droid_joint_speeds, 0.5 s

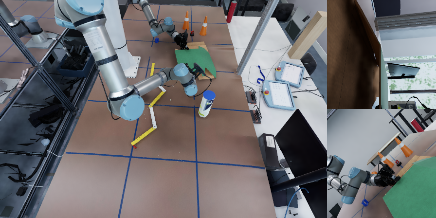R joints 48 -65 89 -158 229 -106, 520 -161 184, -7 98 -19, 74 -8 -67, 0. L joints -30 -111 -86 -15 -281 72, 546 182 70, 57 -82 -11, 2 -13 99, 19. Camera 421 -1128 995, -4 57 -82, 100 7 0

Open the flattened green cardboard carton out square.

[0.00, 0.00, 0.00, 0.00, 0.00, 0.00, 1.00, 0.00, 0.00, 0.02, -0.06, -0.02, -0.01, 1.00]
